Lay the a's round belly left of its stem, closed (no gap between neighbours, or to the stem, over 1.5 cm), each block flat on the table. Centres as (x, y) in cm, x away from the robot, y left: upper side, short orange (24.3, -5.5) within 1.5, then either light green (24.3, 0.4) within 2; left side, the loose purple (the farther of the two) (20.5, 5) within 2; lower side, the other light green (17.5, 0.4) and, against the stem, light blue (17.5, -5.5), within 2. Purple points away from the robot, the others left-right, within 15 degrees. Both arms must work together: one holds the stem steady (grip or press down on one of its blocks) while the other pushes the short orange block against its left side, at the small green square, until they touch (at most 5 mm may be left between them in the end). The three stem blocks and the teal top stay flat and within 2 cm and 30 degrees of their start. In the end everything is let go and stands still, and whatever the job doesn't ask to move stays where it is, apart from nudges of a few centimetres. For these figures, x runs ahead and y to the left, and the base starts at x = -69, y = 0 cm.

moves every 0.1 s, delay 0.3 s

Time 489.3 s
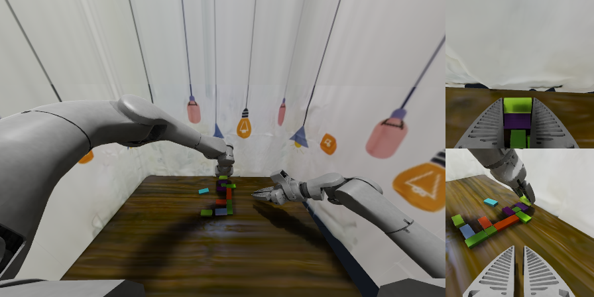C527 R541630373443564551566500575015e610589253 L500636417497582557600500504055e453511325 E500527

L492494491
L492497489500501500490
L492498488
L492497489
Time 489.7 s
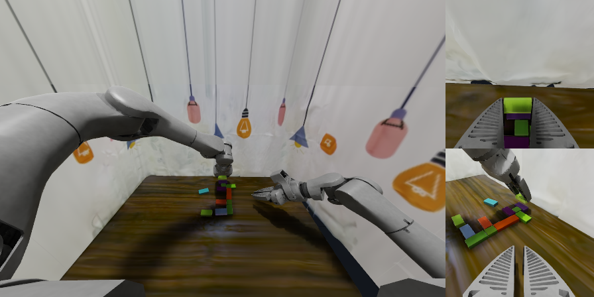C527 R541630373443564551566500575015e610589253 L499633414497582557600500504055e450507324 E500527

L492498488
L492498488
L492498488
L493498491
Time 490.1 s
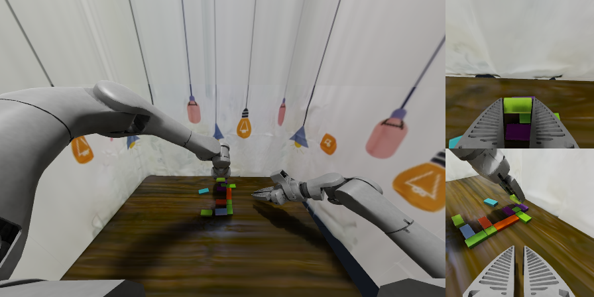C527 R541630373443564551566500575015e610589253 L496633407498583556600500503054e445505323 E500527

L493498491e499490497
L493498490e499489496
L497496489501501499490
L496497488
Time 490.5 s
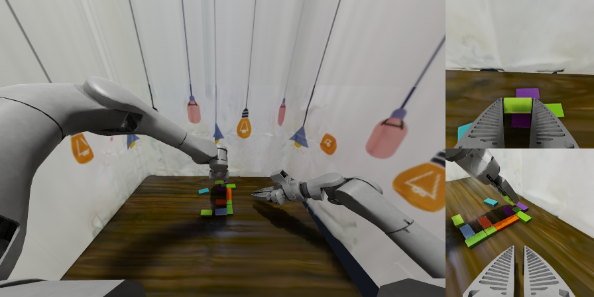C527 R541630373443564551566500575015e610589253 L493634403498583556600500504054e442503323 E500527

L494497488
L494497488500501500490
L493498488e499490496
L494498491e502490497
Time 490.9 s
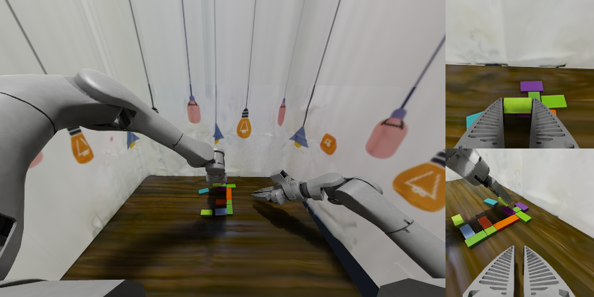C527 R541630373443564551566500575015e610589253 L491633397499582557600499503054e441500322 E500527

L497497491
L496499489
L495501488501501500490
L494500489
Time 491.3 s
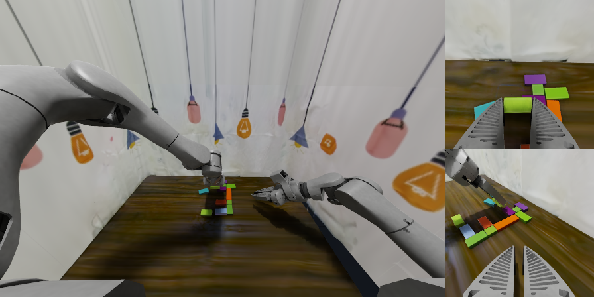C527 R541630373443564551566500575015e610589253 L489633393498583556600500502054e440498321 E500527

L493501488
L493500488e501492497
L494500488e503491497
L498499490501501499490
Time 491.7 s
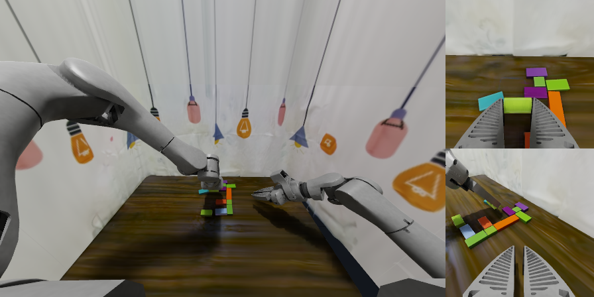C527 R541630373443564551566500575015e610589253 L487634387499582557600500501054e439496320 E500527

L497500491
L497501492
L498501492e504495498
L497501493500501500490e505494498
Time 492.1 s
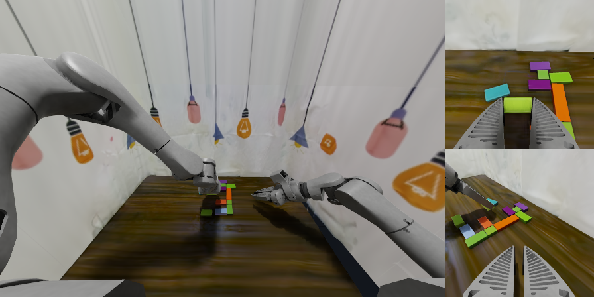C527 R541630373443564551566500575015e610589253 L484635383499582557600500501054e439495320 E500527

L499500494
L499500494
L499500494
L498500496
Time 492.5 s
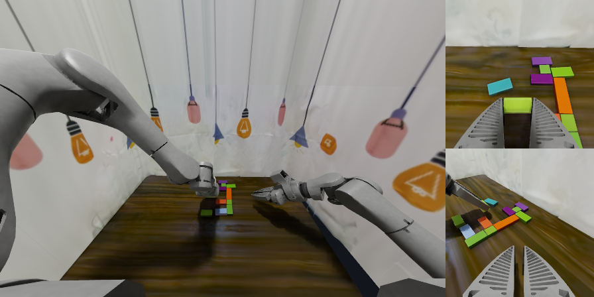C527 R541630373443564551566500575015e610589253 L483636379499582557600500501054e439494319 E500527

L498500497
L498500497
L498500497e505496499
L497500496e506496499
